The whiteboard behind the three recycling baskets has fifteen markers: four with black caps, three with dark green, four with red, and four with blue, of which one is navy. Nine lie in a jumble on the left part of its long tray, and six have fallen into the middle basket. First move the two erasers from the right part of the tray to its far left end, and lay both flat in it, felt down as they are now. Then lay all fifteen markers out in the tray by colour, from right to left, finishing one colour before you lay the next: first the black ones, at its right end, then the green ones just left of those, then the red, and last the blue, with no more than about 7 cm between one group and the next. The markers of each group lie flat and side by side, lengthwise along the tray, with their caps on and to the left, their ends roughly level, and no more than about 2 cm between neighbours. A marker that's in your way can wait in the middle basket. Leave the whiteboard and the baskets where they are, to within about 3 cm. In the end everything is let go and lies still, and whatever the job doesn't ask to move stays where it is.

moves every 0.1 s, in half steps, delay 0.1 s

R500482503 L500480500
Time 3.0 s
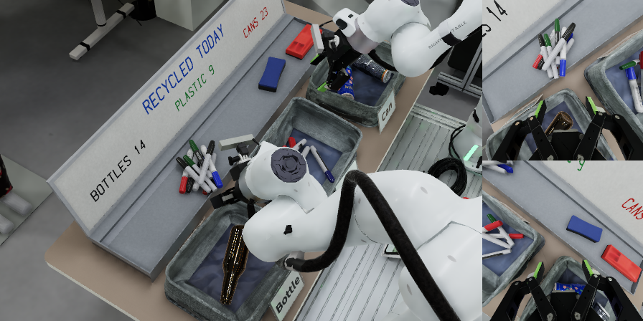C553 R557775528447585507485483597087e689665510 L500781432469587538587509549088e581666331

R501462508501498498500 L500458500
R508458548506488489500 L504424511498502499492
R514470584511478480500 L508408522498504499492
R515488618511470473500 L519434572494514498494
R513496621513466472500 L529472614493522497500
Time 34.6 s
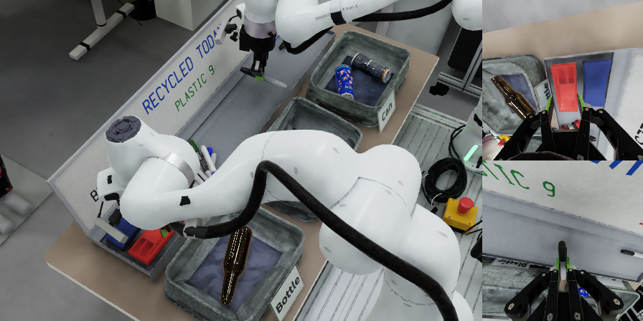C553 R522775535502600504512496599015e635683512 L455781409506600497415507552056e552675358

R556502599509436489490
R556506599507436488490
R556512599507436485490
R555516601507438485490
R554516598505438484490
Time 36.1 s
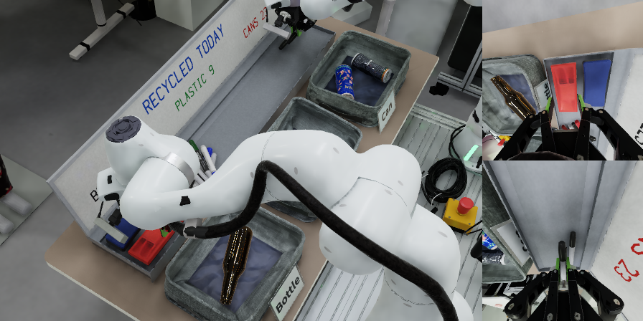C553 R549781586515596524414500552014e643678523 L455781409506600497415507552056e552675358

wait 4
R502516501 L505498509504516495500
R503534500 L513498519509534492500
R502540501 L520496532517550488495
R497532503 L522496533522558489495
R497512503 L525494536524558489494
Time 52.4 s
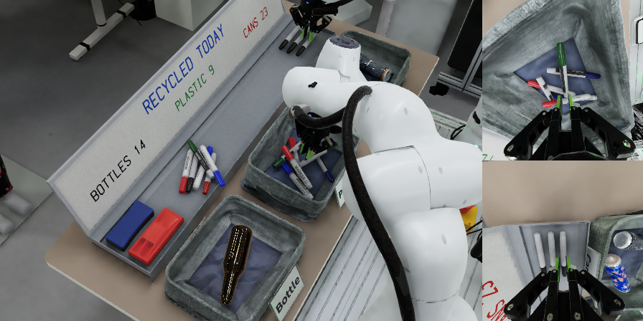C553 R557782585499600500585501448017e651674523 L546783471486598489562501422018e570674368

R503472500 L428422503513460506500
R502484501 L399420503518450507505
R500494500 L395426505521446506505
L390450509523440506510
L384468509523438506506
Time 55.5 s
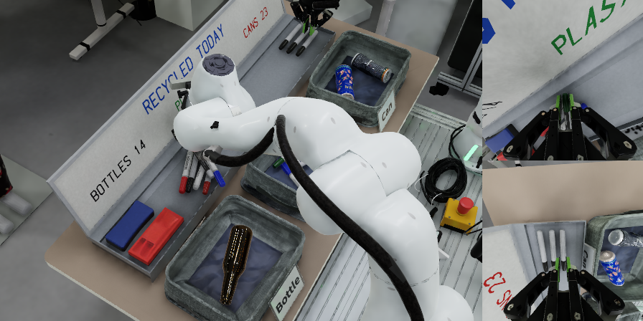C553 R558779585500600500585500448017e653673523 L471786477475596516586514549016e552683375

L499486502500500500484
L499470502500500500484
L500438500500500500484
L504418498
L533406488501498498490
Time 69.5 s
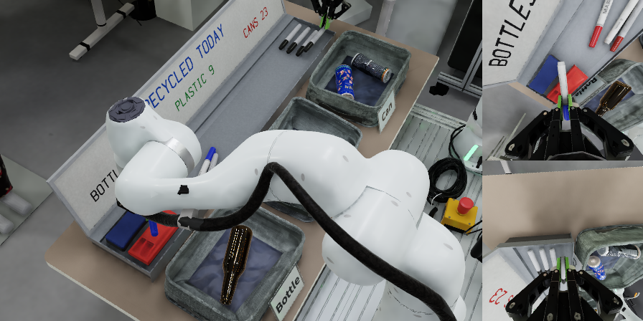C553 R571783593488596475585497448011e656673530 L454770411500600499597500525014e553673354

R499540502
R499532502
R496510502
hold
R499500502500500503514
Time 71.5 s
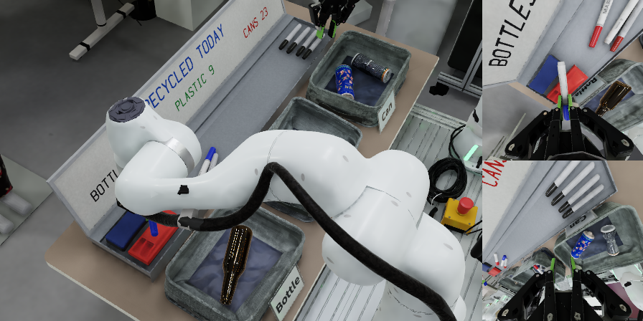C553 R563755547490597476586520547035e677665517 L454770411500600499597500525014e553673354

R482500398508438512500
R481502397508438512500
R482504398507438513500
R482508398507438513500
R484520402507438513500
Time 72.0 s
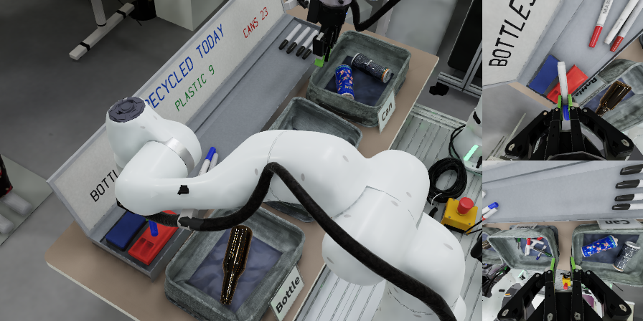C553 R558756516492597478536523590035e677665514 L454770411500600499597500525014e553673354

R482530401507436513500
R483548404506436512500
R483560407506438512500
R485572408504438514500
R486578406504438514500
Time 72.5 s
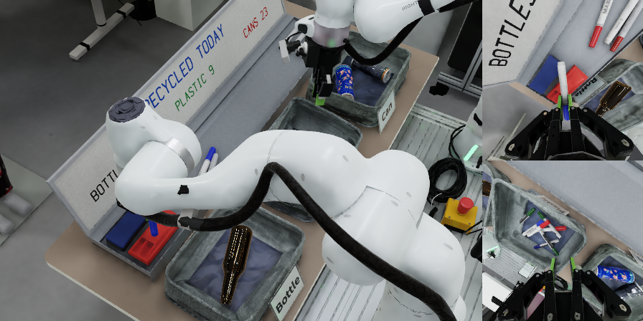C553 R555768493494598479481519596035e672666511 L454770411500600499597500525014e553673354

R488574416504444511500
R488566426502450510500
R489544450502464507500
R492530465501478506500
R496510486500490503500
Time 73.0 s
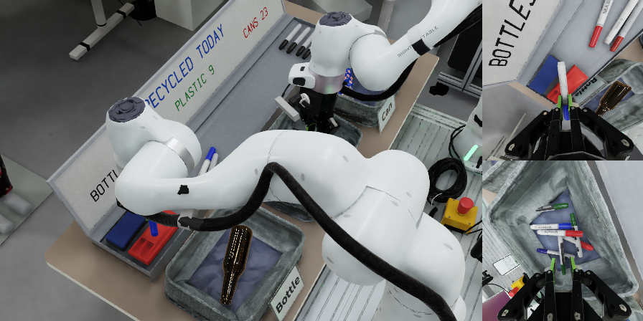C553 R553783475495598479443514581035e663668507 L454770411500600499597500525014e553673354

R498502496
hold
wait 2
R500518497
R498536493
R496552489501500498500
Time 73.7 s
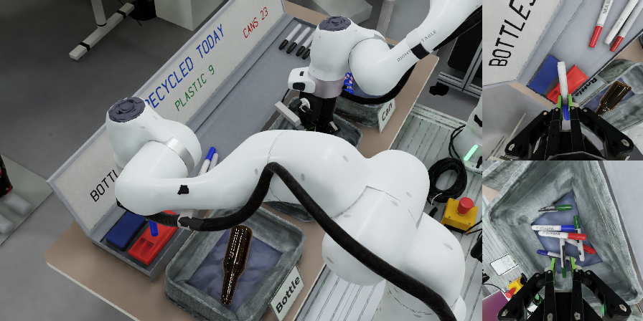C553 R553786475495598479443514581035e661669507 L454770411500600499597500525014e553673354

R494554488
R495538491
R495528493
R499516494
R498510496
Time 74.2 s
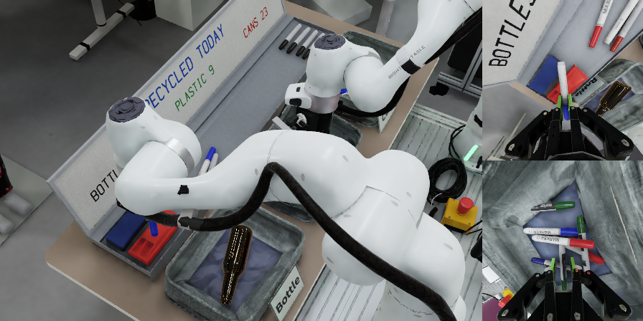C553 R553795473496598480443514581035e656671505 L454770411500600499597500525014e553673354

R498504499500498500465
R498504499500498500465
R498504499500500500467
R498504499500500500478
R502492501510500485485
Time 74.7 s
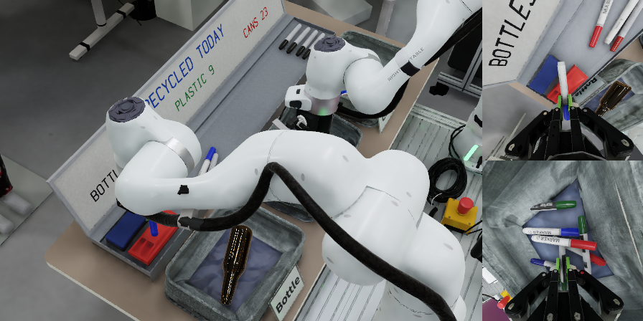C553 R553796473496598480443514581014e654672505 L454770411500600499597500525014e553673354

R505482504521500471486
R505468509525500466486
R508466512521500474490
R516456518511504486490
R512442517507506495490
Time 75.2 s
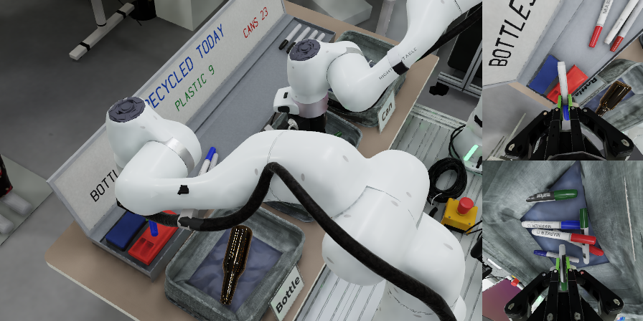C553 R555789475518598495447514583014e650673504 L454770411500600499597500525014e553673354

R498420534507526501490
R484410551511548499490
R471406564514558499490
R470408563516562500490
R471418561517562501490
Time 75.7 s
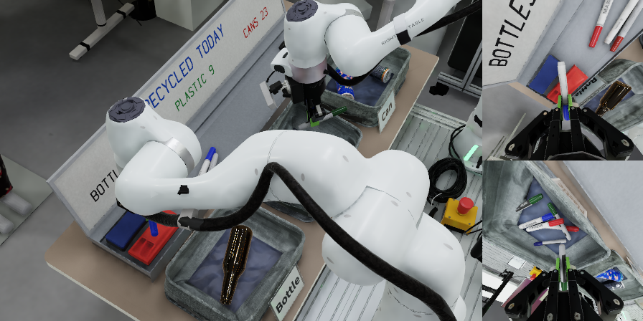C553 R551766487516599497486505599014e654671507 L454770411500600499597500525014e553673354

R475426562514562501490
R476446568513564500490
R475458570514564501490
R477474569514562501490
R479482568513562503490
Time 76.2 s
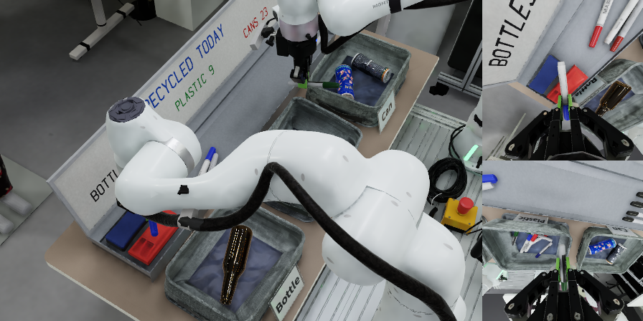C553 R544752505514599501544493590014e653672509 L454770411500600499597500525014e553673354

R482490570513564503490
R482496573515564504490
R482508570515564504490
R481514572513564506490
R479526570511564506490
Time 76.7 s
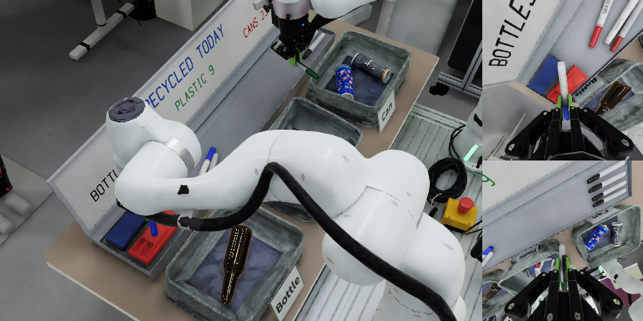C553 R540752526511599505590487541014e650673512 L454770411500600499597500525014e553673354

R477532569512562507490
R477548569512562507490
R477562569512564507490
R476582568511564509490
R473592568510562510490
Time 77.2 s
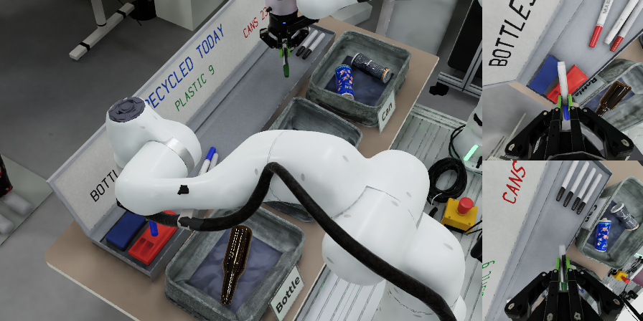C553 R535765542510599509599492488014e644677514 L454770411500600499597500525014e553673354

R477588561508558509490
R479578555507552508490
R484554536505538507490
R487536526503526505490
R496514512503512503490
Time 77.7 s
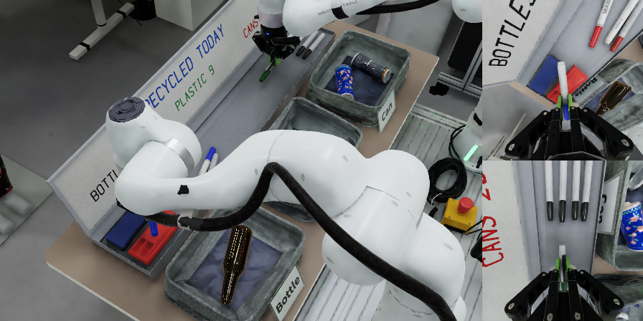C553 R530783554507599511586499449014e636682515 L454770411500600499597500525014e553673354

R499502504
hold
hold
hold
hold
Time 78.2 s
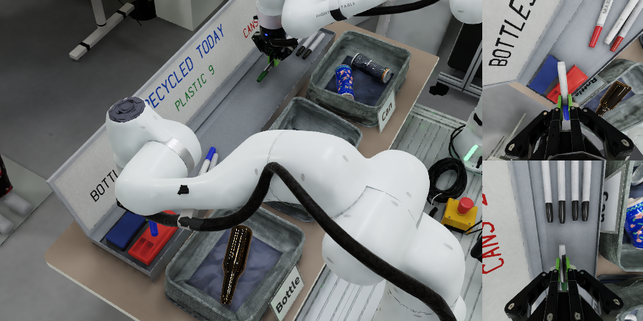C553 R530783555507599512585500448014e635682515 L454770411500600499597500525014e553673354

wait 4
R500516500
R500532500
R499538502
R497532500
R497514497
R498504499
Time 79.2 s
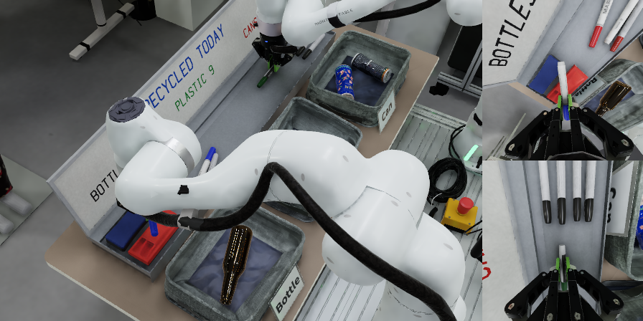C553 R530790555507599512585500448014e634683515 L454770411500600499597500525014e553673354

R498502499498500499514
hold
R498488499
R497474500499500502496
R499452494497494500489
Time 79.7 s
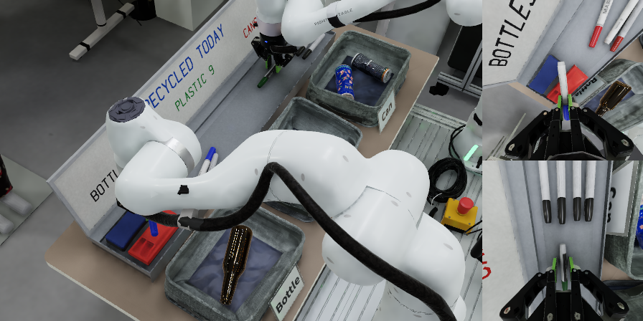C553 R530788555507599512585500448026e636682515 L454770411500600499597500525014e553673354

R506442489498488499491
R511434468497464500500
R513432449496442502500
R522434438494434501500
R523438444496434502500
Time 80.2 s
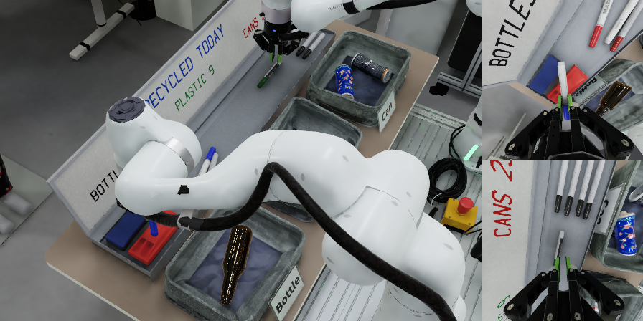C553 R532769544501599510599500490016e646676514 L454770411500600499597500525014e553673354

R520450444499434502510
R517456441500432503510
R517466441500432503515
R517472444500434503507
R518480445502434504507
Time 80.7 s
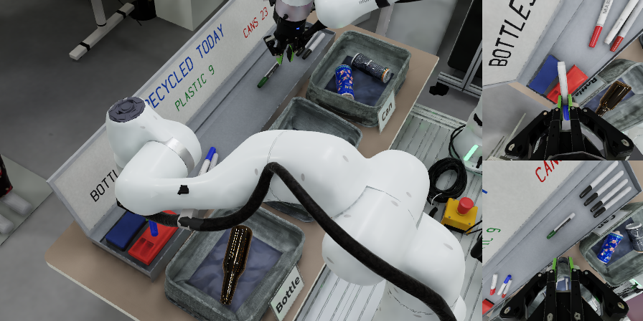C553 R536759530494599508589502545034e657670513 L454770411500600499597500525014e553673354

R517484441503432505500
R517494441506434505500
R517500444506434505500
R517508444508434506500
R518510443508434506500
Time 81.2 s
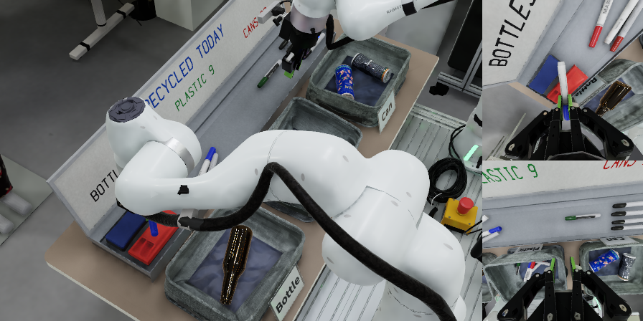C553 R540758514484599506545501589035e666667512 L454770411500600499597500525014e553673354

R518520443511434506500
R517526441511434506500
R514536444512434507500
R517542444512436507500
R517554444515436507500
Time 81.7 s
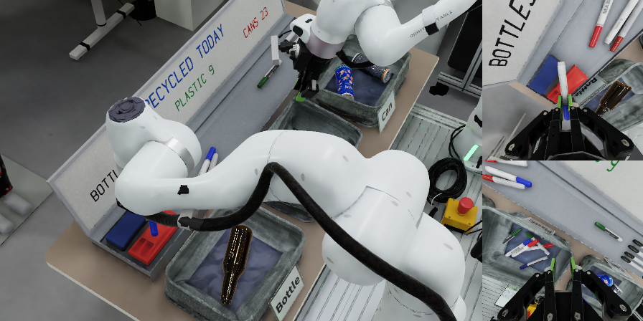C553 R544765499476597504485492599035e671666510 L454770411500600499597500525014e553673354

R515562443515436507500
R514568444517438508500
R513570446517438508500
R508554458513454506500
R504538473509468505500
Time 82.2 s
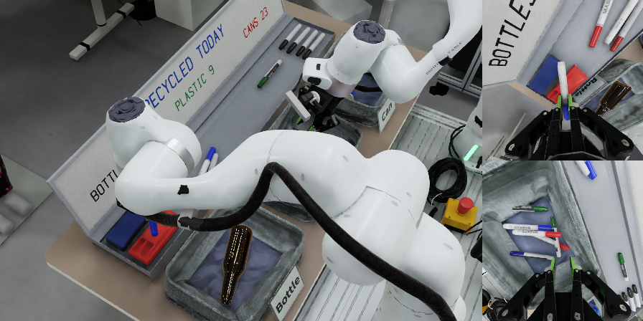C553 R548782484468595502437477574035e670666509 L454770411500600499597500525014e553673354

R498512490506484502500
R500506497
hold
hold
R493516502497502503500
R489534504495502506500
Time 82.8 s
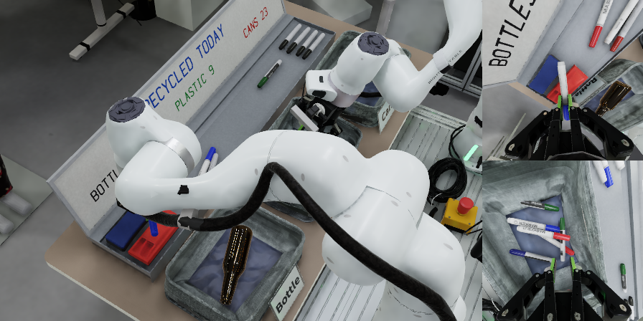C553 R548785483466594501433474570035e666667508 L454770411500600499597500525014e553673354

R485550503494500508500
R483550502495500506500
R483534499
R486526501
R489514501
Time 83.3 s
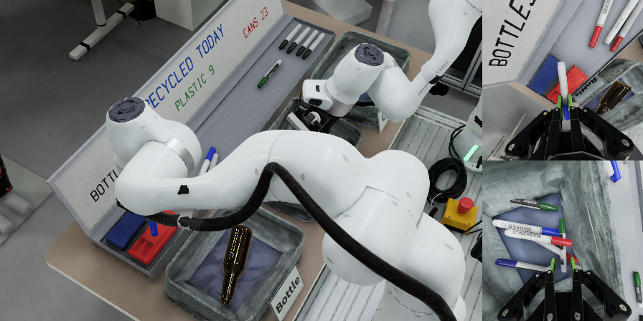C553 R545794483463593499434474571035e660669507 L454770411500600499597500525014e553673354

R494506501
R497502500500500500465
R497502500500500500465
R497502500500500500467
R497502500500500500477
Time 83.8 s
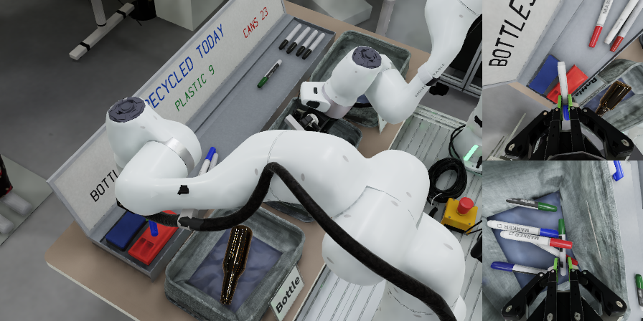C553 R544795483463593499434474571014e659670506 L454770411500600499597500525014e553673354

R502488504512500489486
R505474507523500478486
R508458509531502468486
R508454506530500470490
R513462513529500467490
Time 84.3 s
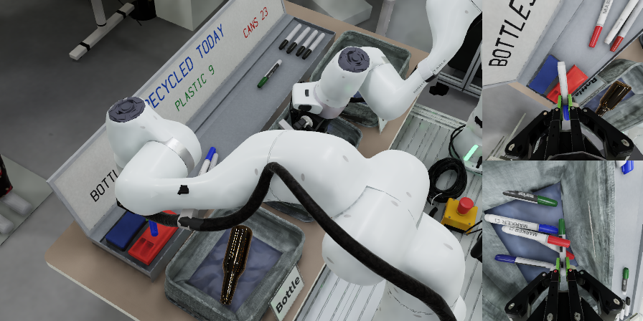C553 R546788485481597516429475566014e658670504 L454770411500600499597500525014e553673354

R508464512531500468490
R513466516525502472490
R516468518522502476490
R525476526515500484490
R525478526512498489490
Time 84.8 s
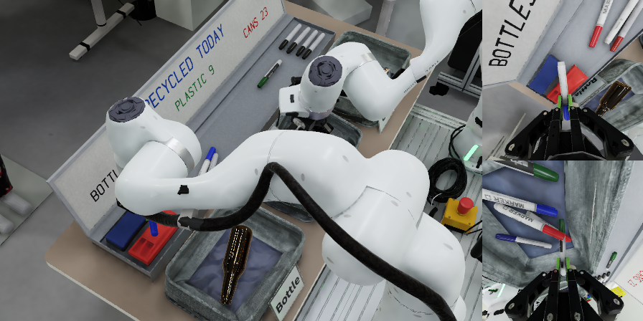C553 R551781490503593537424478561014e654672502 L454770411500600499597500525014e553673354

R527472524506498492490
R528460525505500494490
R519436518
R514420511
R497406529492498501490
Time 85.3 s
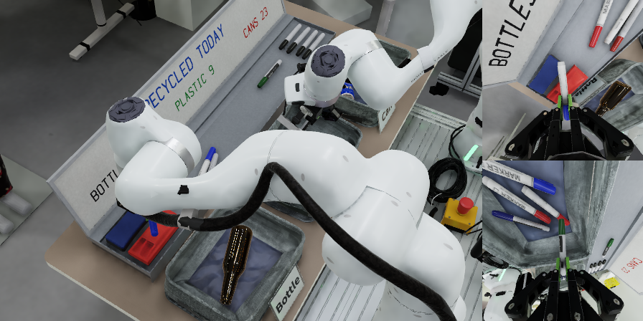C553 R555765496506592540423479560014e660669505 L454770411500600499597500525014e553673354

R488404550483496502490
R474440589472494506490
R470474607465492508490
R462506616461490510490
R462510616461488510490
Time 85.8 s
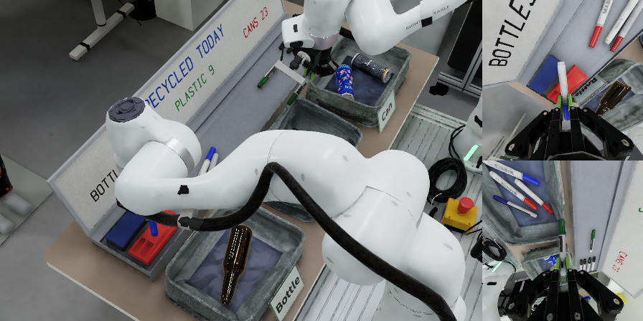C553 R549755518499599517420489559014e666667511 L454770411500600499597500525014e553673354

R464526605463488511490
R461544602464490512490
R463574591468492510490
R467586579472492509490
R473586558478492508490
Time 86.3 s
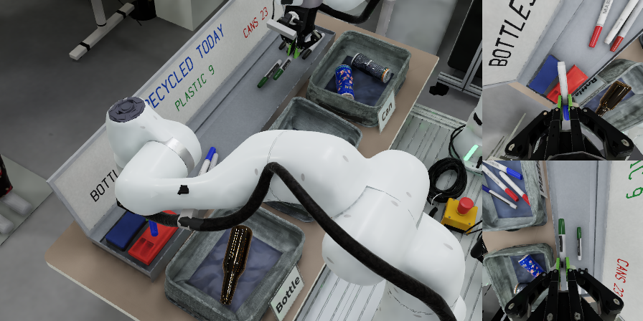C553 R541768544490599487416499555014e659670517 L454770411500600499597500525014e553673354

R477578551482494509490
R485552531488496506490
R488534521492498504490
R491510508
R496502502
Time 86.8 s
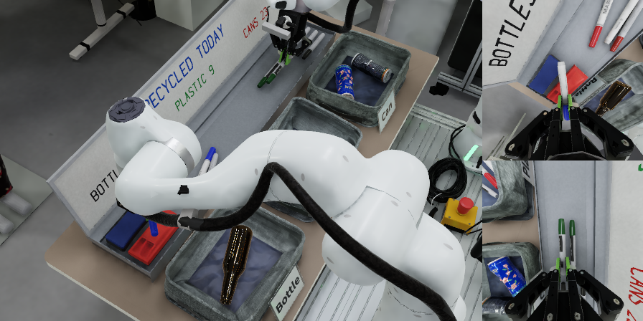C553 R537781553486596477415500552014e648675520 L454770411500600499597500525014e553673354

hold
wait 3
R500516497
R500532497
R498538499
R497530500
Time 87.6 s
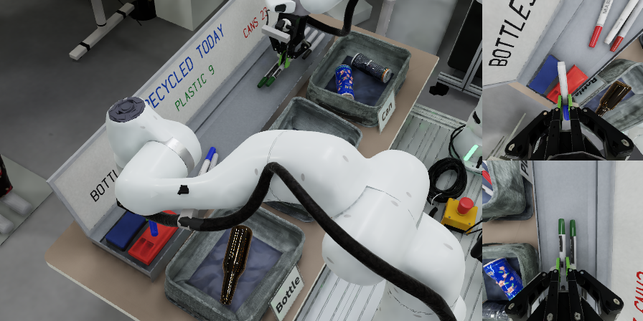C553 R537786552486596477415500552014e647675520 L454770411500600499597500525014e553673354

R499512502
R502504501
R500502500499500502514
hold
R500488500
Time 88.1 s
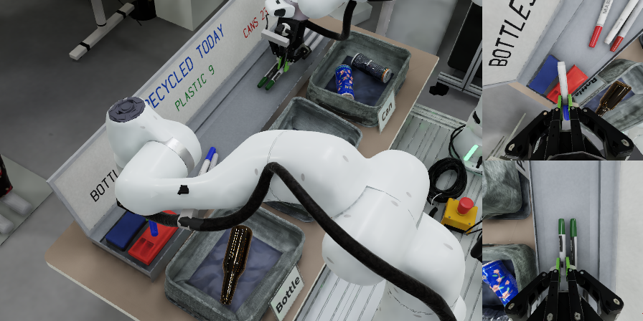C553 R537788552486596476415500552020e646676520 L454770411500600499597500525014e553673354

R500474500500500500496
R501454493500504500489
R502444488500508497491
R501440452500526497500
R499440419498544496500
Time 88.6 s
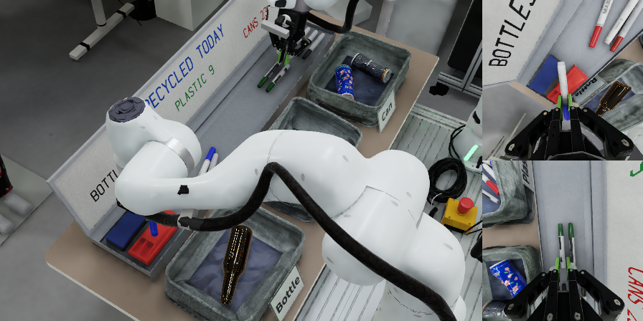C553 R536777549484596477420501560016e652673519 L454770411500600499597500525014e553673354

R497444389498556496500
R498446388495562496500
R498458388494564498508
R496468384493564499508
R496484381491564498510
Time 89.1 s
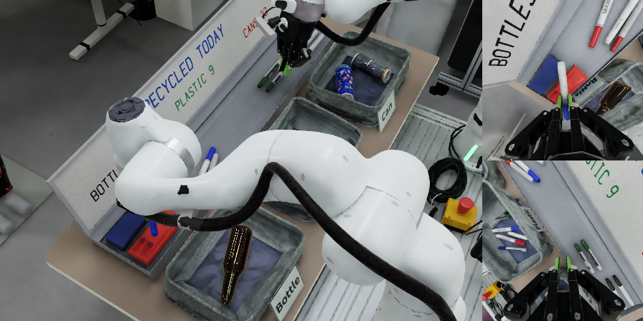C553 R535763518475595482465508593024e663668514 L454770411500600499597500525014e553673354

R495494383490566500500
R495506385489566501500
R496512381487566503500
R495532383486564504500
R493546388486562504500
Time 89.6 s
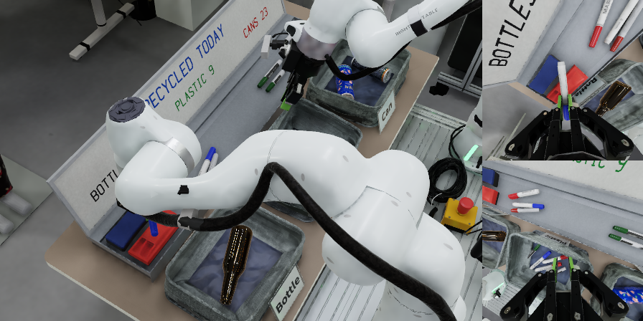C553 R533765487466593488524521595028e665668509 L454770411500600499597500525014e553673354

R492568396486558504500
R491576400486554504500
R492572414486546504500
R494566425488540506500
R495544449491528505500
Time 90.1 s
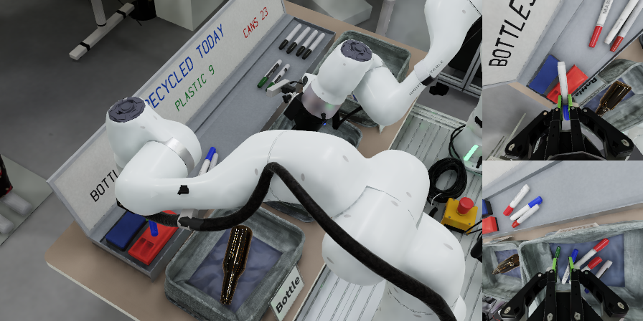C553 R532783462459591493562533571028e656671502 L454770411500600499597500525014e553673354

R494528467495520503500
R494510488499510502500
R497502497
hold
hold
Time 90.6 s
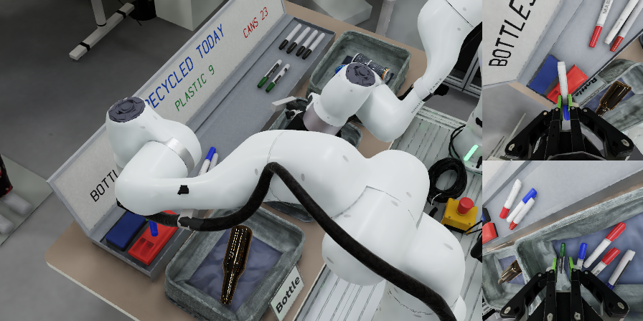C553 R531786458457590495568536564028e652673499 L454770411500600499597500525014e553673354

hold
hold
R493516499500500500505
R484530500500500500505
R476542498500500500507
R474542497
